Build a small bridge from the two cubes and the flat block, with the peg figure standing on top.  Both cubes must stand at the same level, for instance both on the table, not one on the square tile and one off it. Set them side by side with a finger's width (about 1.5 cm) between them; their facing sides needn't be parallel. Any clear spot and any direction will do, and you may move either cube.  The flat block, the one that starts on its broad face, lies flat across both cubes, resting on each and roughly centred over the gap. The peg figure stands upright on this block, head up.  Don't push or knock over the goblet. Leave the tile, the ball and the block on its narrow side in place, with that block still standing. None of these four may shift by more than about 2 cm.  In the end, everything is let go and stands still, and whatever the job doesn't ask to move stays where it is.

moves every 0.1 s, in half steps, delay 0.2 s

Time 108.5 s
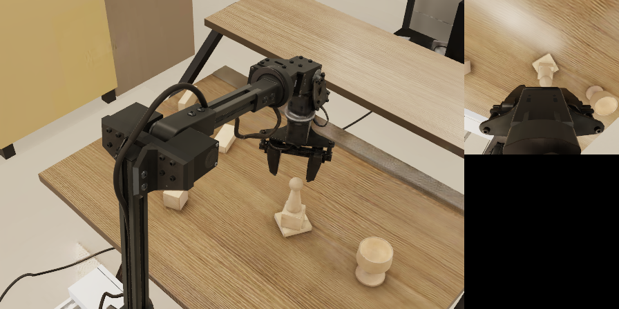C543 R522652406500600500403500523040

R508510499
R506506497
R506500499
R506500499
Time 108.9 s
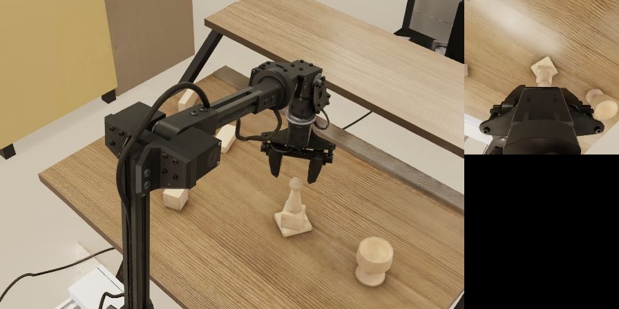C543 R522654407500600501403500523040

R506500499
R504500499
hold
hold
hold
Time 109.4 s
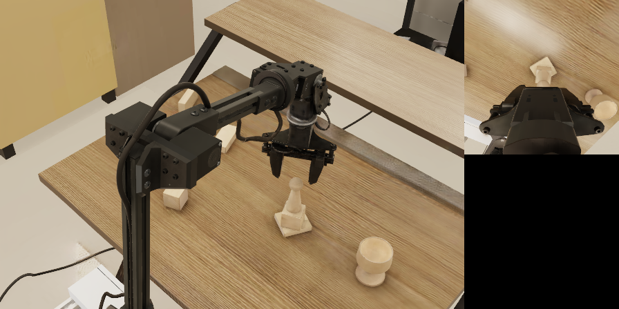C543 R523654407501600501403501524040

R500514502
R501528504
R498534502
R496534501
R496524501500500500488
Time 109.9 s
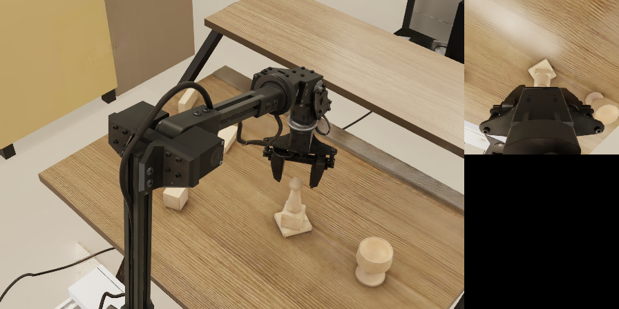C543 R523658407502600501403501524040

R496518501500500500488
R498508500500500502475
R496504501498500502480
R496502501500500500490
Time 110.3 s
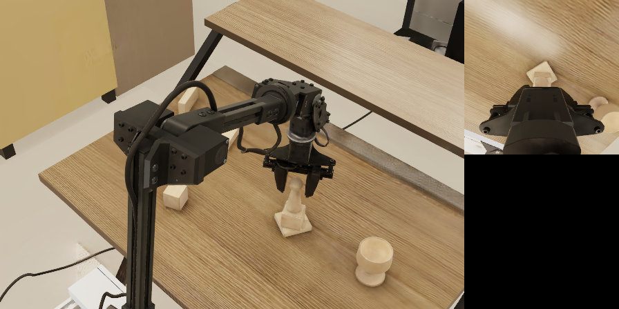C543 R523662407502600502403501524024

R496500501500500500491
R498500500500500502491
hold
R496484501
R498470500
R500456502
R503448504
R503464506
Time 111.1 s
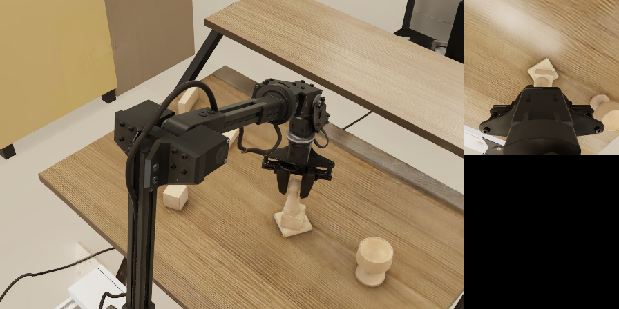C543 R523661407500600499403500524019

R503478506
R503488504
R501488504
R501488504
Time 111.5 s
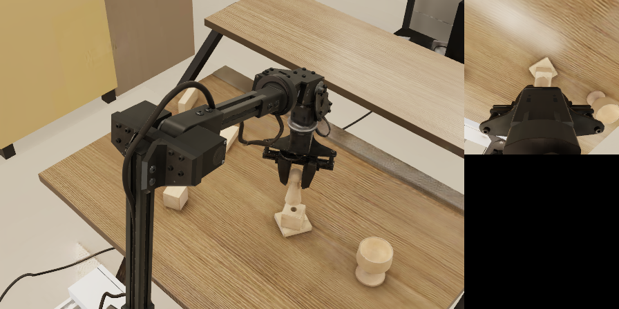C543 R523657407500600499403500524019

R503490504
R500492502
R500494500
hold
hold
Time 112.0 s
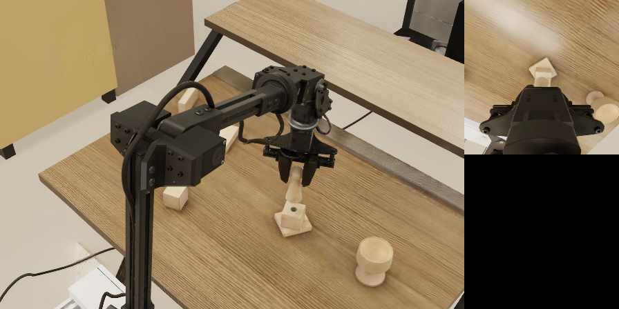C543 R523656407500600500403500524019

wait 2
R485506506
R472514513
R455522519
R437532526
R433536527
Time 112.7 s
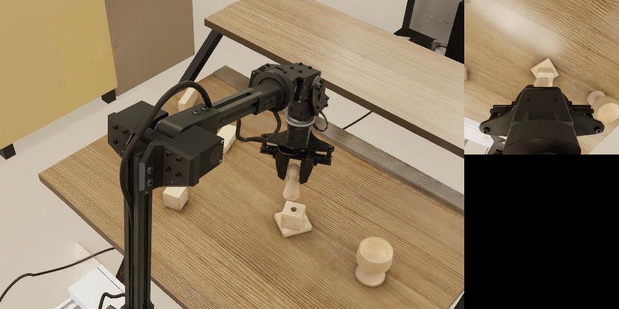C543 R520657409501600501403501525019

R435536527
R458524515
R463528512
R465534512
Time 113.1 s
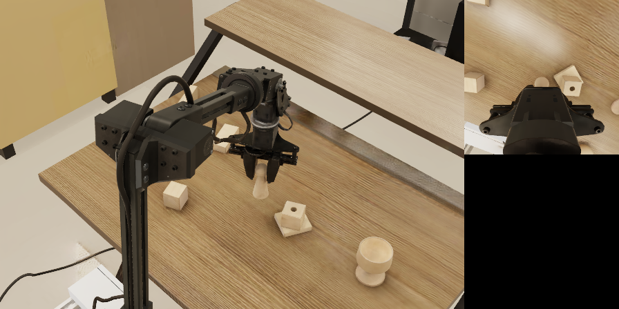C543 R510661414501600501403501524019

R463534510
R473524506
R480528501
R486530500
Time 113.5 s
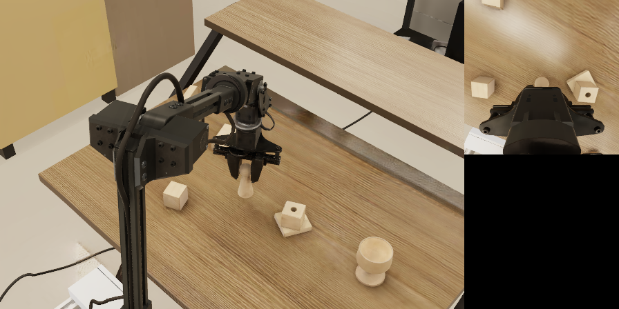C543 R504664416502600502403501524019

R488530500
R488528500
R488528498
R489520498
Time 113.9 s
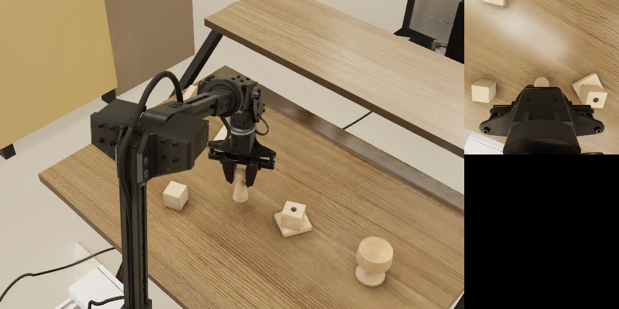C543 R503667417502600503403501524019

R491520497
R493524497
R493522495
R493516495
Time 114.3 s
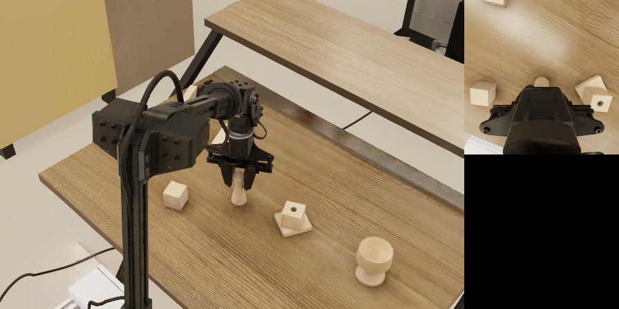C543 R503669418502600503403501523019

R493512497
R493512497
R493512497
R493512497
R496508499
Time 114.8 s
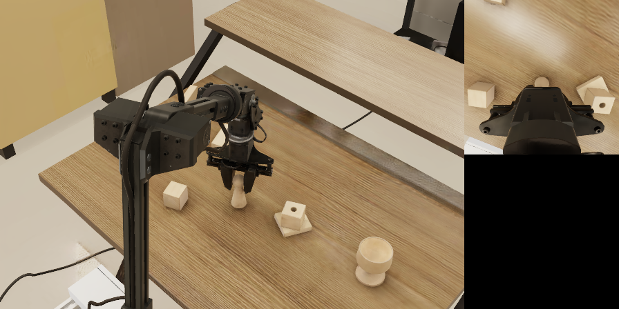C543 R503670417502600502403501523019

R498504498
hold
hold
hold
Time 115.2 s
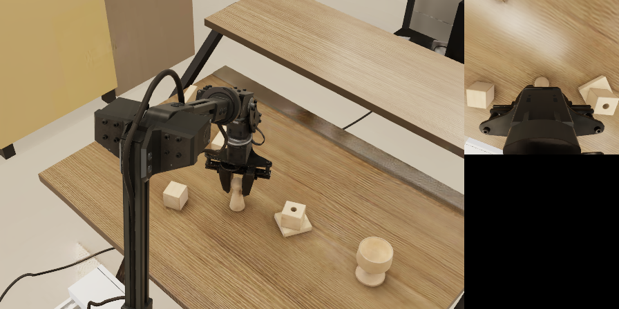C543 R502672417502600501403501523019

hold
R500500500500500500521
R500500500498500500521
R500498500500500500514
hold
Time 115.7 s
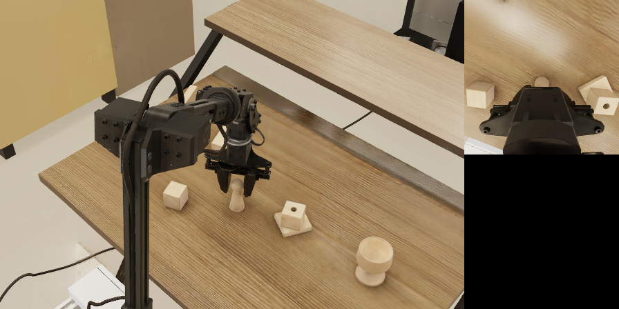C543 R502672417502600501403501523031

R500484500
R500470500
R506452501500502498500
R512436498500504498500
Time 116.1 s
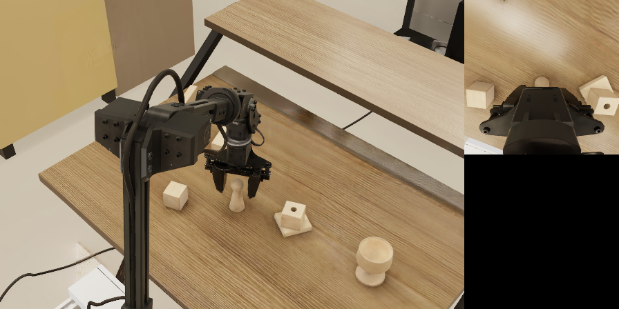C543 R502672416501600500403501523039

R533442493506506497509
R550462482506508497509
R564482471502510498505
R568490471502508500500
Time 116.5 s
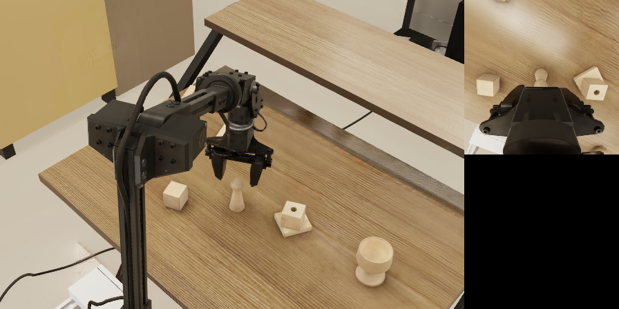C543 R505663414500600499404501527047

R568494469502508500500
R562498470502508498500
R543498479
R534504486
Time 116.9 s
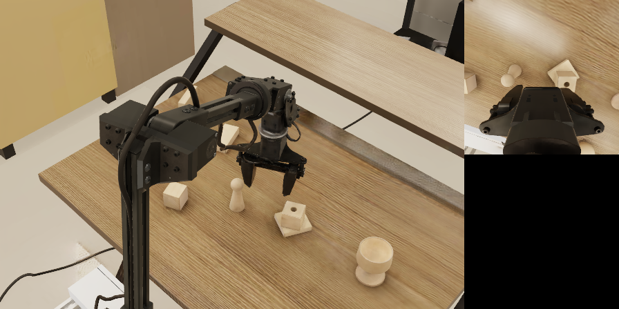C543 R515663409500600499405501531047

R531512489502502498500
R529512489
R525512490500502498500
R517514493
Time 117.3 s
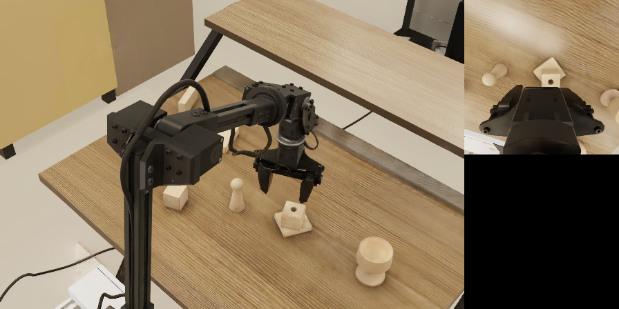C543 R521664407501600501406501533047

R512514496
R509514494500502500500
R507516495
R507516495
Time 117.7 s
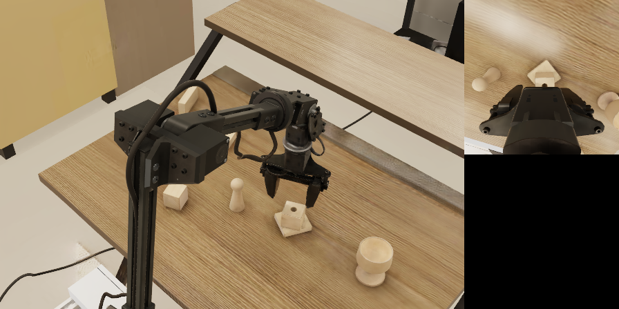C543 R522666407502600501406501535047

R505514495
R505508495
R505502495
R505502495
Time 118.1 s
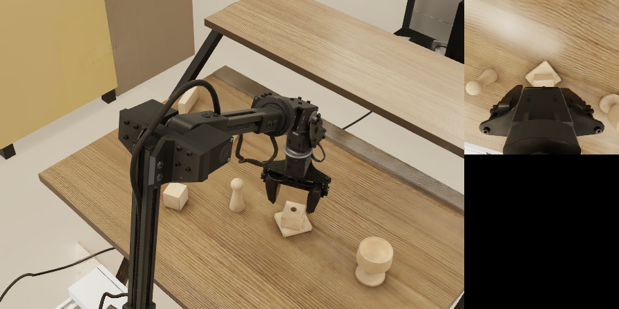C543 R523668407502600501406501535047

R505502495
R507500495
R505500495
R504500497
hold
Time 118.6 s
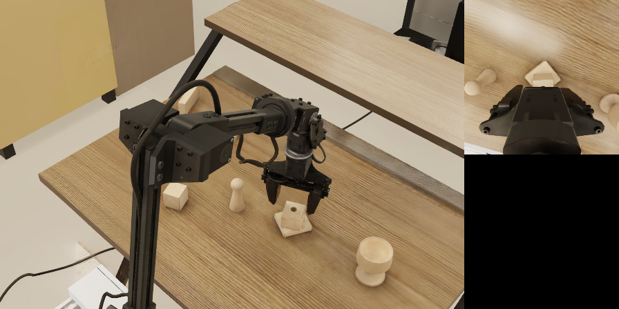C543 R523668406502600501406501535047

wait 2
R502514498
R502528500
R500536498
R498536498
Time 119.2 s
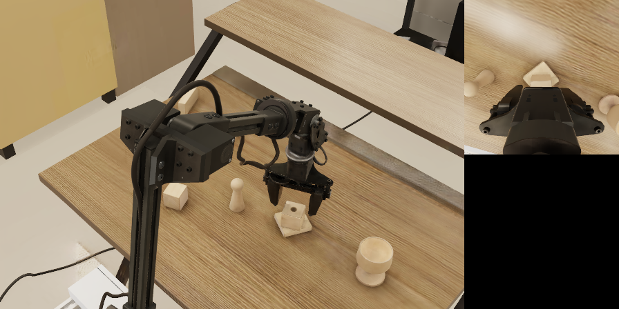C543 R524671406502600502406502535047

R498528498498500500490
R498518500498500500490
R498508502500500500475
R496504501500500502480
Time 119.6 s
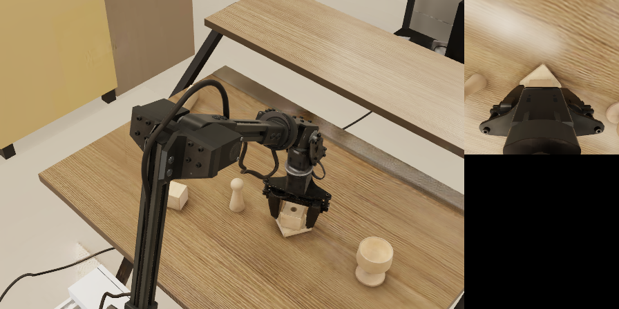C543 R524676406502600501406502535041

R498500500500500500489
R498500500500500500489
R498502500500500500489
R498486500
R498470500
R500456502
R500450502
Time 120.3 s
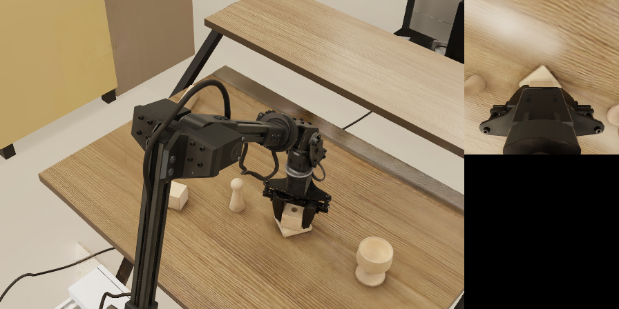C543 R523677406502600500406501535031

R503462506
R505480507
R503488506
R503490504
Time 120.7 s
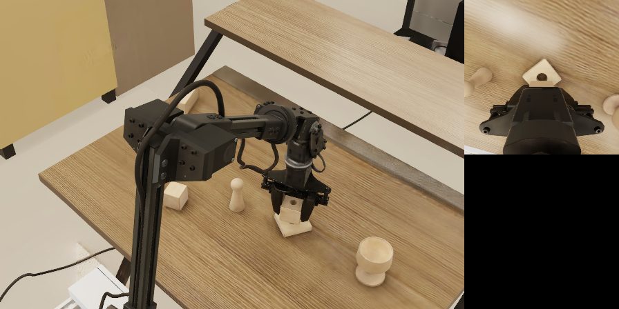C543 R523672405501600499406501535031

R503490506
R503490506
R503492504
R502496502
hold
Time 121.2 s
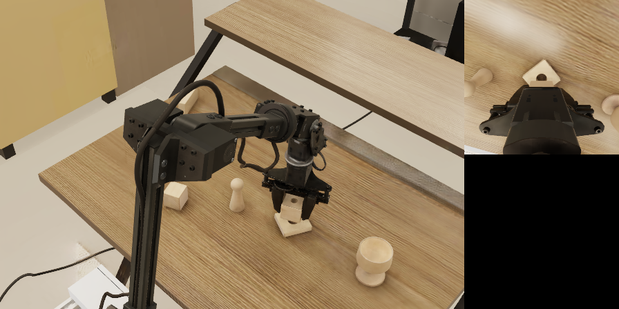C543 R523671405501600500406501535031

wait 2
R496482503
R494468503
R478458516
R463454524
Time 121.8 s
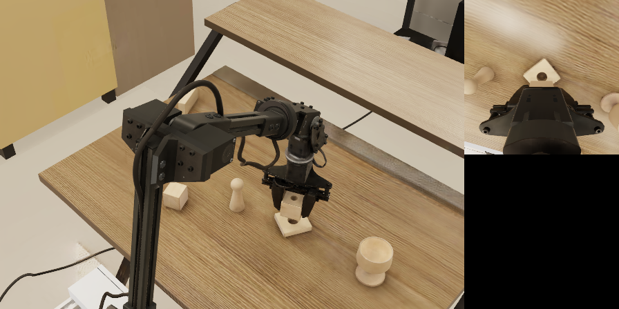C543 R523669405500600499406501535031

R447466533
R439478538
R435490537
R435494539
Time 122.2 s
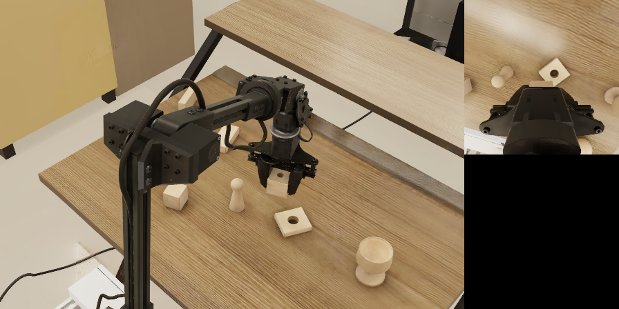C543 R516661410501600500407501536031

R435502537
R435504537
R435510537498498500490
R435514537
